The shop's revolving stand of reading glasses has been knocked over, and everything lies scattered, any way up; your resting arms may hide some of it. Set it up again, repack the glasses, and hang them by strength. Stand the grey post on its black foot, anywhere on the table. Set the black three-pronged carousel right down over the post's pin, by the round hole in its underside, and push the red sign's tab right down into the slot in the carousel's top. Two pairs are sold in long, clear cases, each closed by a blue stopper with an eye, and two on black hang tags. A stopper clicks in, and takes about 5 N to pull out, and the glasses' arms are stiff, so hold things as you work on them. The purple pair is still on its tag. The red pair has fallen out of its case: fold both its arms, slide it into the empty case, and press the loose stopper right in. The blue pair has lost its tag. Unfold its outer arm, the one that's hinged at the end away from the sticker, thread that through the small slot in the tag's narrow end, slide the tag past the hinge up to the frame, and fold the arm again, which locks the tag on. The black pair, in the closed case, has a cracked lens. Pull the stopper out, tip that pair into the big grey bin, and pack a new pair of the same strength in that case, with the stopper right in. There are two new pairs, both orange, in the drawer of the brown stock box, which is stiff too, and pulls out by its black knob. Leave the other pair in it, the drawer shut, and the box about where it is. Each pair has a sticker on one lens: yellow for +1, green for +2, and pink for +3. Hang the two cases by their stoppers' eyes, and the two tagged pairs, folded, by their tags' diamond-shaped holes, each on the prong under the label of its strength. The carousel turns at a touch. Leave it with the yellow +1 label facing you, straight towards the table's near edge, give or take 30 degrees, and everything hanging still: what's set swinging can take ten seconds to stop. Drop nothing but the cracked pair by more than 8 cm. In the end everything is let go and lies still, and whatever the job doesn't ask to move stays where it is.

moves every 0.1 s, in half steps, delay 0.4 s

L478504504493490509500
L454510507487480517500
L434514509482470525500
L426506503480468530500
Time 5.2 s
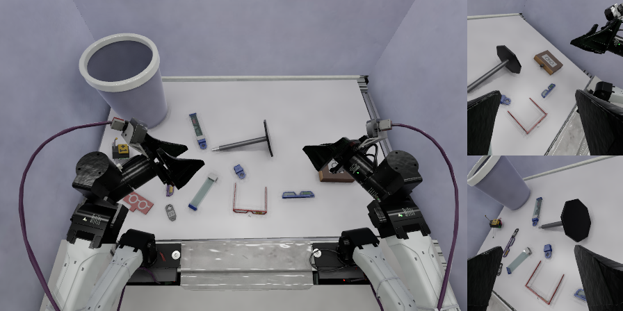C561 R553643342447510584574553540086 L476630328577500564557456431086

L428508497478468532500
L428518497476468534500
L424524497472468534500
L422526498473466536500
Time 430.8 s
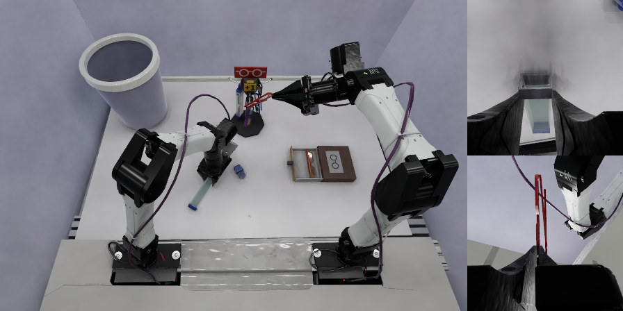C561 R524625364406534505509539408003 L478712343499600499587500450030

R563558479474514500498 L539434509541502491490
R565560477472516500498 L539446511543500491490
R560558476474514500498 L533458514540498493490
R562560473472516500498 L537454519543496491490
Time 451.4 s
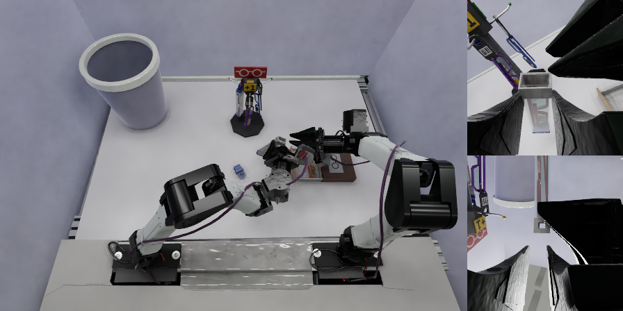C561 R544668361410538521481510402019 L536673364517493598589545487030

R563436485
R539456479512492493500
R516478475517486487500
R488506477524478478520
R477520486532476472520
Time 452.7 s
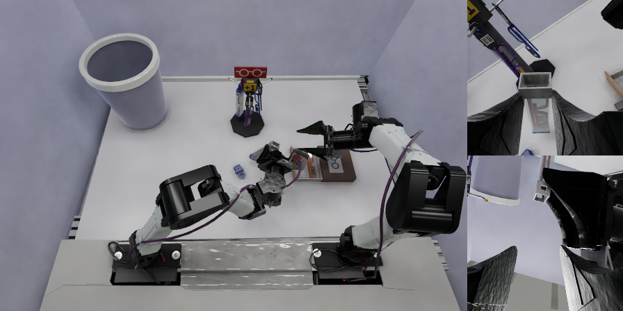C561 R547662356413546518498532405051 L530677361518497598585550486030

R485528513538486469500 L404466477503500492490
R485532511538486469500 L404464475503500492490
R485534513538486469500 L404466475503500492490
R485534513538486469500 L406470475503500492490
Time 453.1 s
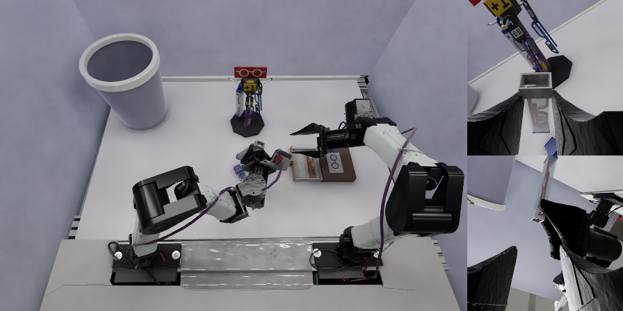C561 R544665355417553517509543410051 L516671358517495598587548487030

R485536511538486469500 L404476475502500494490
R487538511538486469500 L404480475
R489538511536488469500 L406488475
R489540511536488469500 L406492473
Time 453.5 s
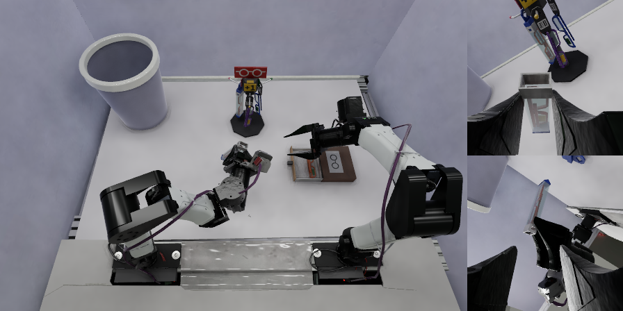C561 R539668355422559518523555420051 L501665354517494598588546488030

R487538511536486469500 L406500473
R489538513536488469500 L412506474496504506490
R485540513542486467500 L439516482494504506490
R483542515545484463500 L469528488493504509490
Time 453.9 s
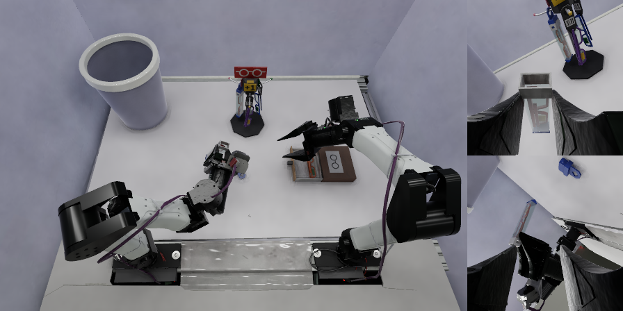C561 R536671354426564521535563430051 L487659351516491598590543490030

R479544516549482460500 L494540494491504511490
R479542520551480460500 L498544496491504513490
R482544523553482460500 L496538496493502511490
R482544525555482460500 L494534494494502506490
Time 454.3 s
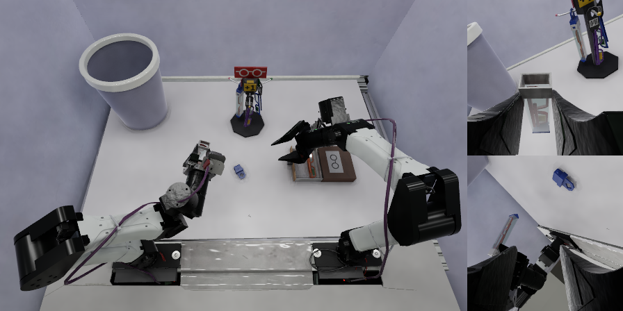C561 R532675353432569523548567443051 L477654348515488598591540491030

R482542525555482460500 L494528496496500506490
R482538527557482462500 L496518498
R482536531557482462500 L498504500
R482534533557484462500 L498494500
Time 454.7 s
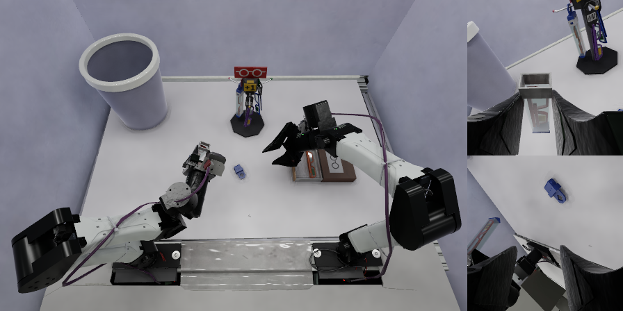C561 R527679352438574527562567460051 L477657348517491598590543489030

R480532534557484462500 L498490500
R481534535557484462500 L498492500
R481538535557484462500 L498492500
R481542535555484460500 L498492500
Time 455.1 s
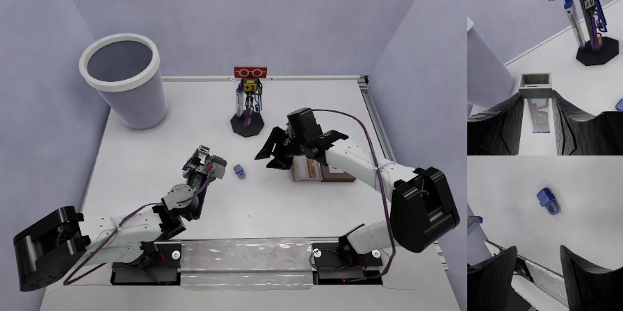C561 R521684350445576535576563483051 L477661347517494598588546487030

R481546535555486460500 L498494500
R481544535555486460500 L498496500
R483540535555486462500
R481536537557486462500
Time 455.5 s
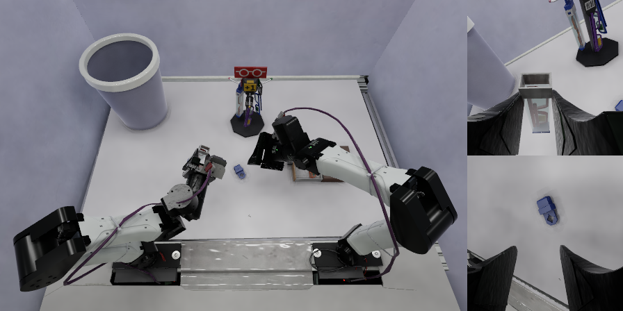C561 R516687350450574544584553506051 L477660347517494598588545487030

R491524539546492471500
R491522539544494473500
R495518538540496475500
R492520535540496477500
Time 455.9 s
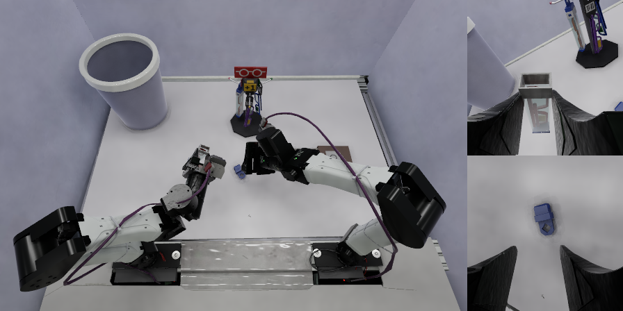C561 R510693349455571554589534529051 L477660347517493598589545488030

R498520528533500480500
R498518524529500482500
R498514528529500484500
R496514526531500484500
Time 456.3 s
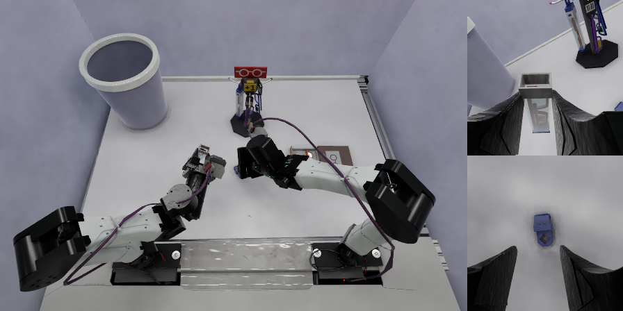C561 R508695351457568560590522538051 L477660347517493598589545488030

R496518524531498482500
R498518522529500482500
R502512524525502486500
R508508526519506491500
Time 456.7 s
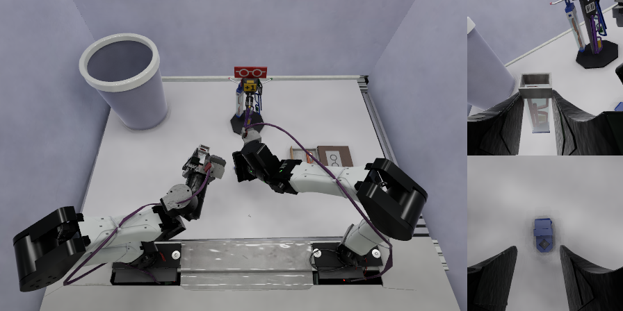C561 R506697351458565564589513545051 L477660347517493598589544488030

R510506523516508493500
R512506521514510495500
R512508521514510493500
R511508519512510495500
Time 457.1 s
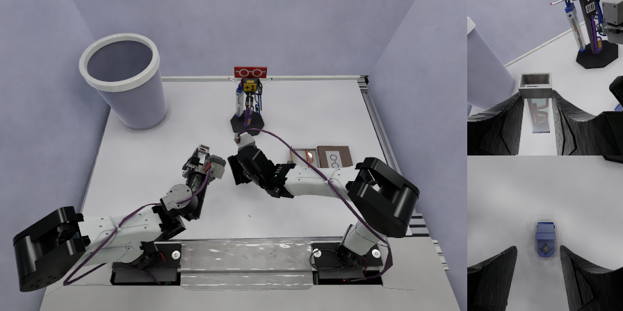C561 R504699351459562567587504550051 L476660347517493598589545488030

R509508517510508495500
R507504512508506495500
R503498508506504498500
R500496504
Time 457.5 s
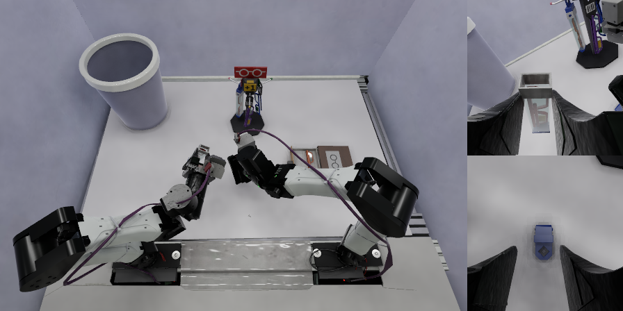C561 R504699352460560569587502549051 L476660347517493598589545488030

hold
hold
hold
hold
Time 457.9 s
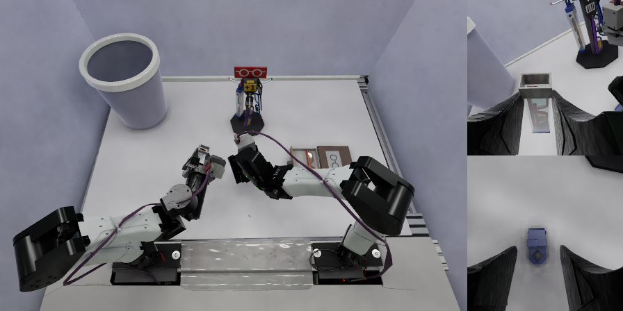C561 R505699354463559572589499546051 L476660347517493598589545488030

R498518496496498498500
R498530494496498496500
R496534494496498496500
R495534492
R496526494498498500500
R496522496
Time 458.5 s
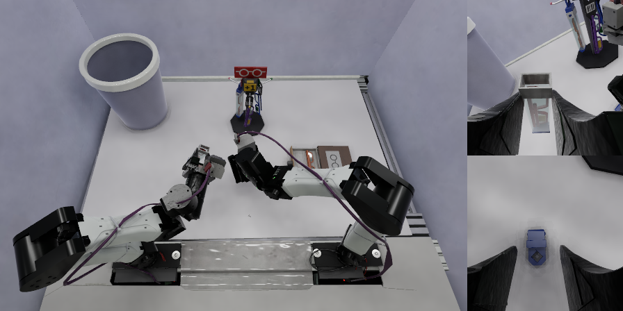C561 R505700354464559572589498546051 L476660347517493598589545488030

R496516498
R496514498
R496514498
R496518498
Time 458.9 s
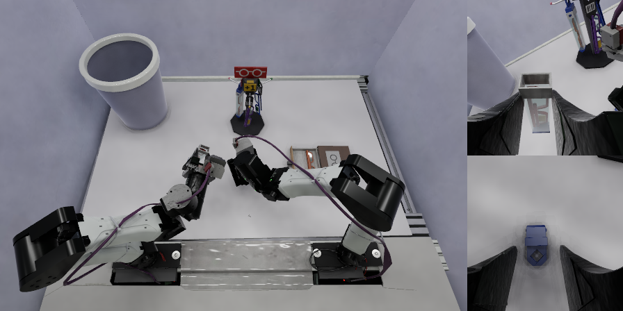C561 R505705353465561571588497547051 L476660347517493598589545488030

R498518498
R498512496
R496504498
R496500498
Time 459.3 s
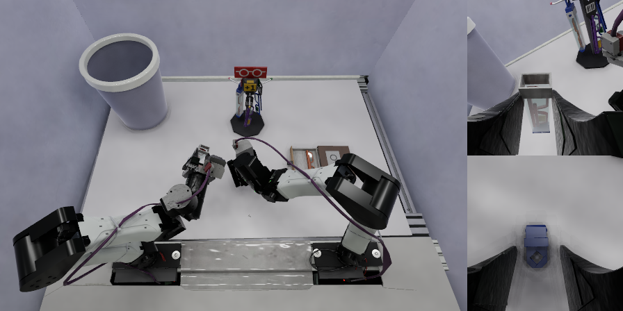C561 R505707353465561571588497547051 L476660347517493598589545488030

R496500498
R496500498
R498502496
hold
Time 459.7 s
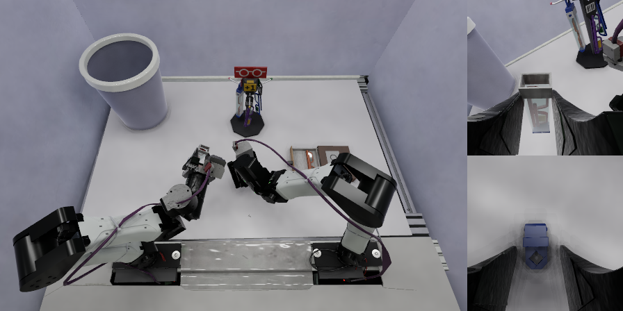C561 R505709353465561571588497547051 L476660347517493598589545488030

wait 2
R500502498498500500460
R500502500498500500460
R500500500498500500460
R500502500498500500472
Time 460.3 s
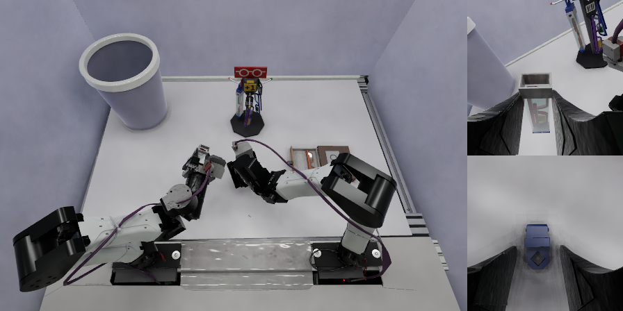C561 R505709353464560571588497547051 L476660347517493598589545488030

R500502500498500500472
R500500500498500500472
hold
hold
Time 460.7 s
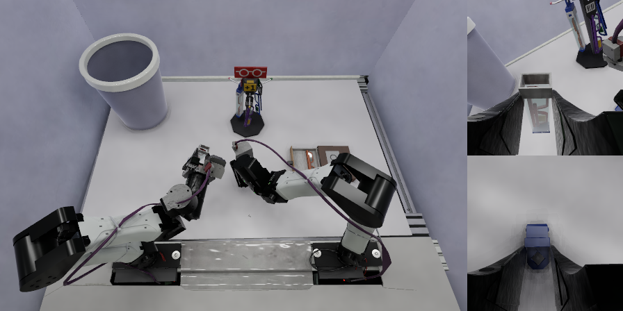C561 R505709353464560571588497547028 L476660347517493598589545488030

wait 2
R500474498
R502448496
R519430487486500505490
R533412480475502512490
R542400477468504522490
R553402478462506527490
R558414472456506527490
R559426462452502526490
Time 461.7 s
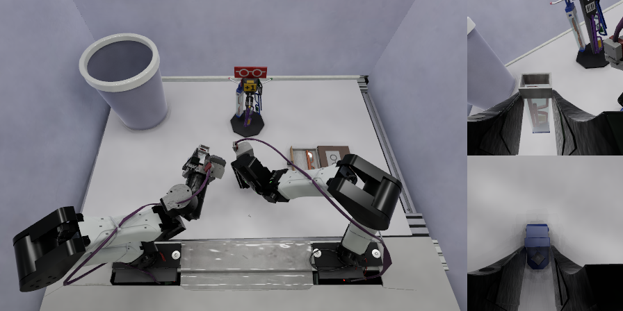C561 R507706349464566566587500549028 L476660347517493598589545488030

R551432460456500523490 L528512494500506506490
R543434461460500523490 L555526490499510514490
R535438463465498521490 L575536487499514520490
R534438465467498520490 L591532483504516522490
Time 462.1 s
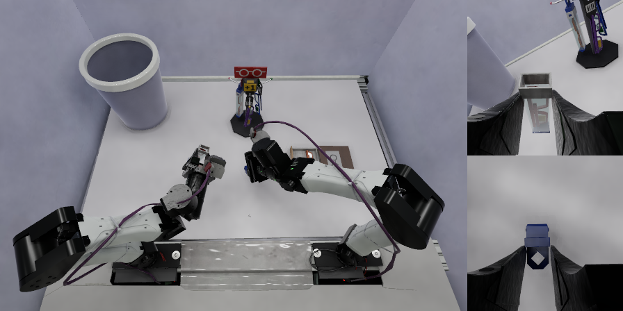C561 R515695347459572556588517544028 L476660347517493598589545488030

R536436469469500520490 L593512483507516516490
R534434471472500522490 L593496487511514509490
R534432469472500522490 L595496487511514507490
R536432469472498522490 L595502487509514509490
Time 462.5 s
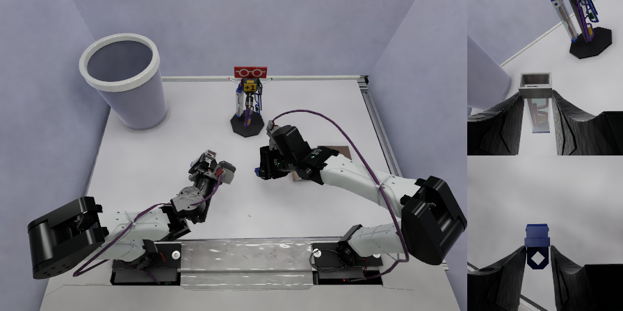C561 R524688341452579539587535535028 L484670346523500597580557481030

R536434467472498522490 L593508485509514511490
R524444474472496522490 L595512483507514514490
R514456477474494522490 L595514483507514514490
R505464482475492520490 L593516483505514514490
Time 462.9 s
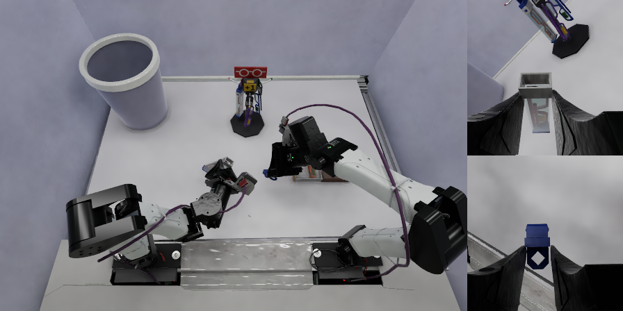C561 R530682338447580527584547525028 L497674344531502595572565476030

R501474486475492520490 L587516484505514514490
R499478490479494518490 L577514484505514512490
R500478494483494515490 L567514485505512512490
R498476496489494515490 L559514486503512512490
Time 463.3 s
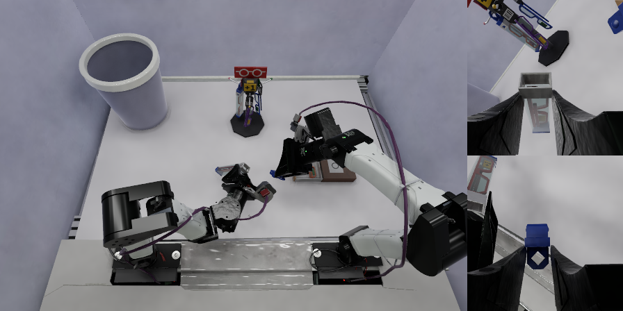C561 R534677335440578516580558515028 L510679341537504593562573472030

R498476500493494513490 L553512486503510510490
R498478500495494510490 L547510487501510508490
R500478502497494510490 L543508487500510506490
R502478502487496515490 L533508488500508506490
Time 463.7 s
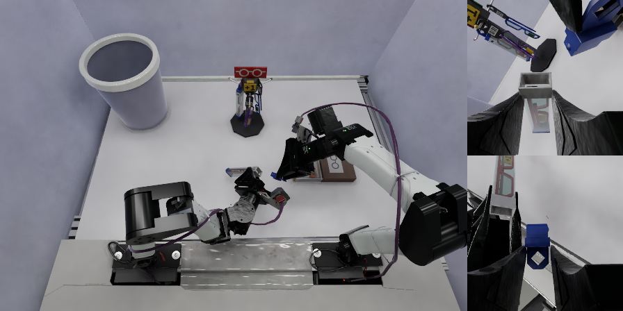C561 R534677334436576506577564506028 L518682340541505591556577470030

R504478500475498520490 L527504488500508504490
R506478498466498525490 L523504490500506502490
R503476492460498529490 L523502490500506500490
R503472488458496531490 L523500490
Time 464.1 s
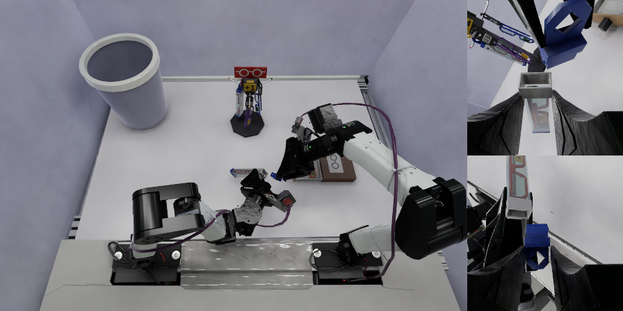C561 R534677333434575502575566503028 L521683340542506591553579470030

R503468486458496533490 L523500490502506500490
R503464486458498533490 L521500490
R503464486458500535490 L514500495
R501464488472500528490 L506498500
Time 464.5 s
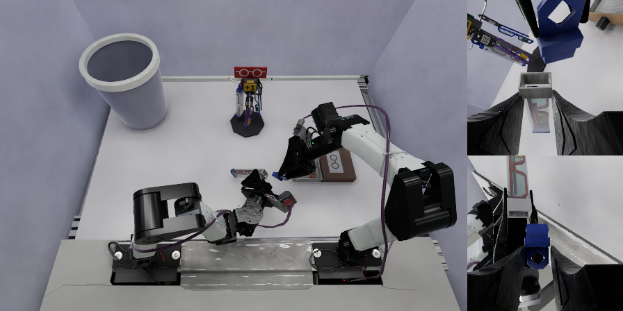C561 R536678334427567489568572486028 L522683340543507590552580469030

R499464492483498521490 L500494502
R498464494495498516490 L500496502
R496466498501498512490 L498496502
R498474500501500510490 L498496502
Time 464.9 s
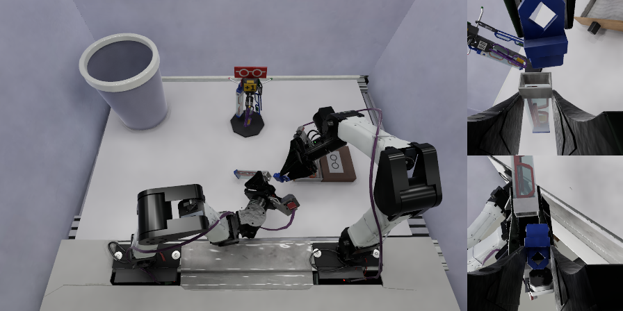C561 R537677333420555476560574469028 L524684338545507589550580468030

R498476500501500510490 L498496502
R500480502503500508490
R500486502
R500492500
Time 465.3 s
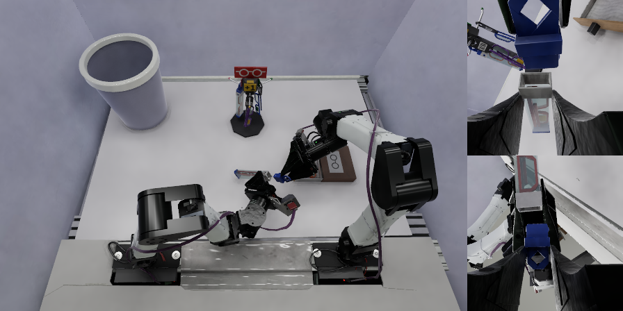C561 R537676332418552474558575468028 L524684338545507589550580468030

hold
hold
hold
hold
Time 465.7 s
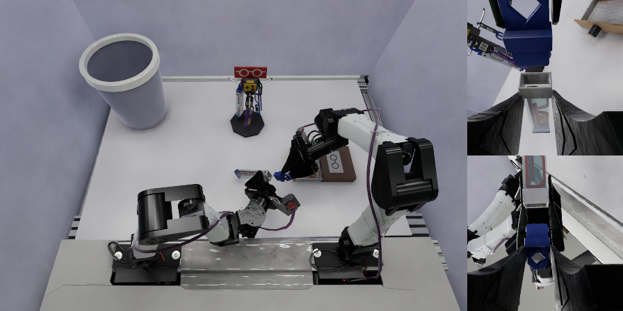C561 R536673332417549474555577468028 L525683338545506589551580468030

R496504502
R492508505
R490510505
R486514507504500500490
R482518505
R482520505
R486516501
R490514497
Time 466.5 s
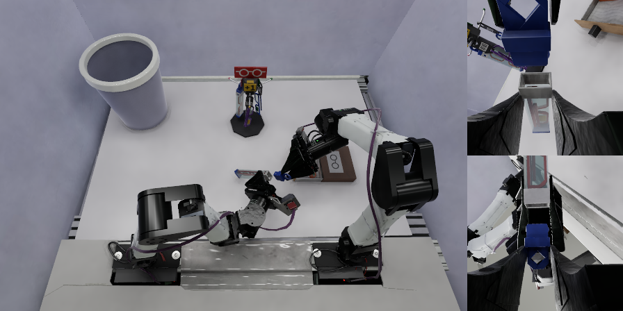C561 R536673333416549475555578469028 L525683338545506589551580469030

R494514494
R493514492
R493514492494500498490
R493512492494500498490
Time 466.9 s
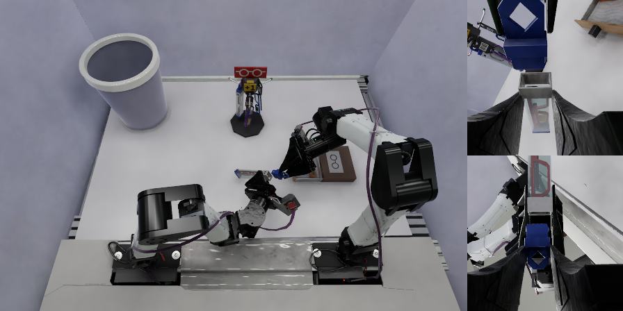C561 R535674334416549477554579471028 L525683338545506589551580469030

R497510492494500498490
R500508496
R500506498
R500504498
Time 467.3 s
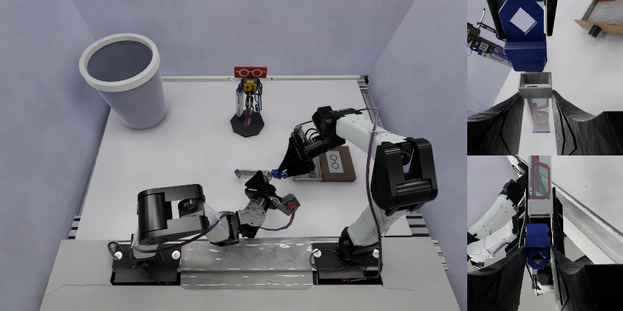C561 R534675334416549477554579471028 L525683338545506589551580469030

hold
hold
hold
hold
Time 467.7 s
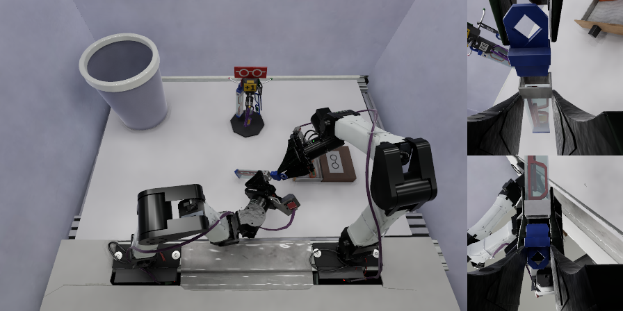C561 R534675334416549476555578470028 L525683338545506589551580469030

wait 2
R498502500
R496504500
R492506501
R492506503
R494504502
R496502504
R498502504
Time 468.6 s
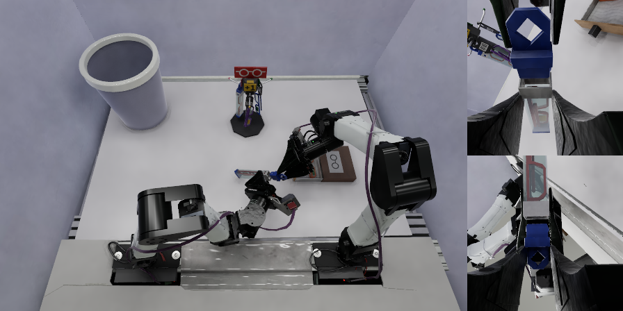C561 R534676333417549476555578469028 L525683338545506589551580469030

hold
hold
hold
hold
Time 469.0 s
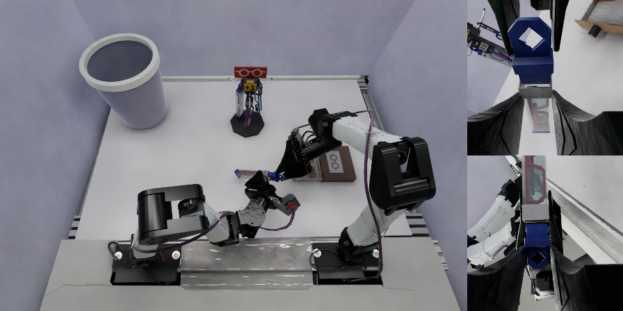C561 R533677333417549475555578469028 L525683338545506589551580469030

hold
hold
R498500500
R494502500
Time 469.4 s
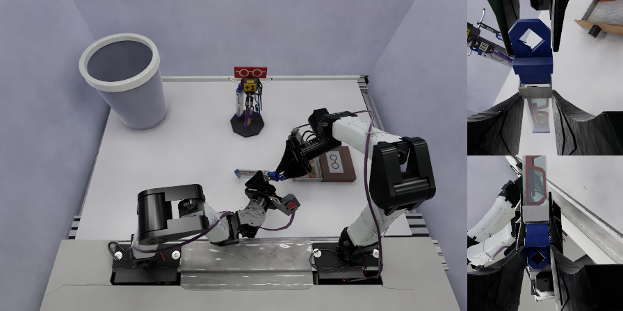C561 R533677334417549476555578469028 L525683338545506589551580469030

R494502500
R496502502
R498502502
hold
R498502502
hold
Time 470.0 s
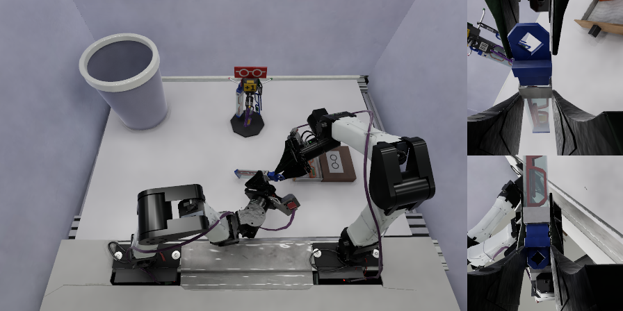C561 R532677334417549475555578469028 L525683338545506589551580468030

R496502502
R494504502
R496504502
R498502502
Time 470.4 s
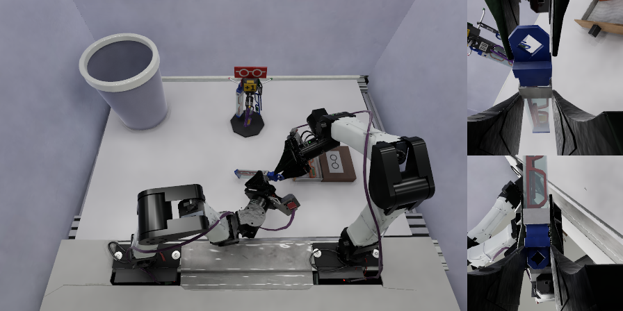C561 R532677334417549476555578469028 L524683338545506589551580468030

hold
hold
hold
hold
